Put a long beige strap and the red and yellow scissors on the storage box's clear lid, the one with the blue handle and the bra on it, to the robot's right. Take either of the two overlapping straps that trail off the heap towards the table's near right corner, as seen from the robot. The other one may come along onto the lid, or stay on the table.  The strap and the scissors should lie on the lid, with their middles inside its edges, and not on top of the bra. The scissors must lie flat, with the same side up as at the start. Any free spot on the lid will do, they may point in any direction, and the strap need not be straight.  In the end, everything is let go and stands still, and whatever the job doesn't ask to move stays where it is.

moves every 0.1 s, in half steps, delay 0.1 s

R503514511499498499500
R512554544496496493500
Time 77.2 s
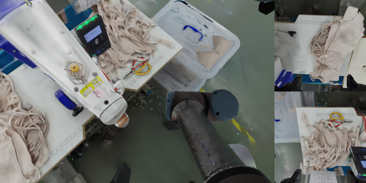C573 R525584358466587536427499432087 L395586233467587535429501429088

R523614585490490484500
R537692625484484474500
R531670608486484477500
R537730617481480471500
R544784610477474464500
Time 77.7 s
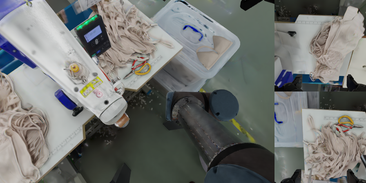C573 R528601371471591530431502428087 L395586233467587535429501429088

R535740583481478471500
R542786568475472465500
R532714539482478476500
R536754521478474471500
R541776497475470468500
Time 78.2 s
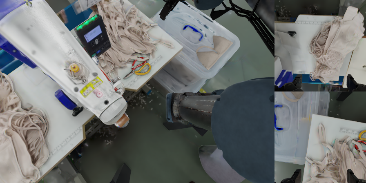C573 R534639384483597517441503420087 L395586233467587535429501429088

R534726490479476475500
R536728471478474474500
R534702460481474477500
R528666460484478480500
R521616467489484486500
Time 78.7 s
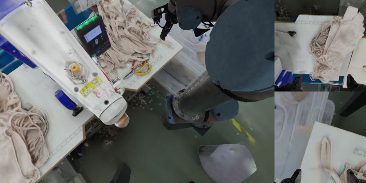C573 R540674382495600504452501412087 L395586233467587535429501429088

R512570478492490491500
R506536486496494496500
R503518492
R502508496
R501504499
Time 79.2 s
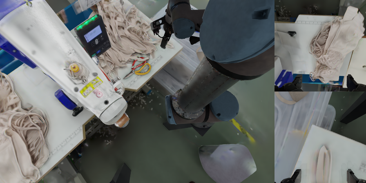C573 R541685379500600500457500410087 L395586233467587535429501429088

hold
hold
hold
hold
R500502500500502500460
R501504499500502500460
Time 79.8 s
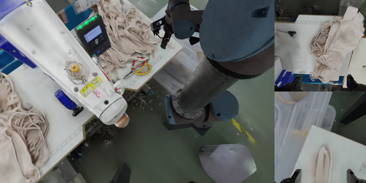C573 R542686379500600500458500409087 L395586233467587535429501429088

R501504499500502500460
R503506497
R504506499500500500463
R504506499500500500479
R503506500500500500494
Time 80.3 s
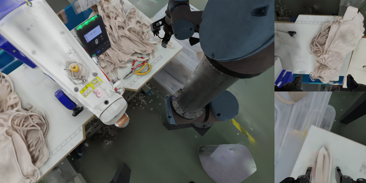C573 R542687378500600500457500410048 L395586233467587535429501429088

R503506500
R503508500
R503508500
R501508501
R501508501
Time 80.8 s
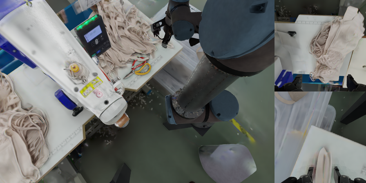C573 R542688378500600500457500410042 L395586233467587535429501429088

R501506501
R500506500
R500506500
R501506499
R501508499
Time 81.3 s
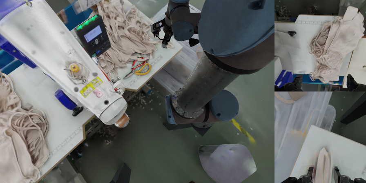C573 R542688378500600500457500410043 L395586233467587535429501429088

R500500500
hold
R500498500
R499496499
R500494500
R499492501
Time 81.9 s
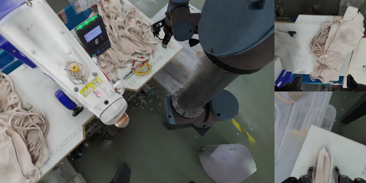C573 R542688378500600500457500410043 L395586233467587535429501429088

R500490503
R498492504
R498492504503500500494
R498492504503500500494
R498494504503500500488
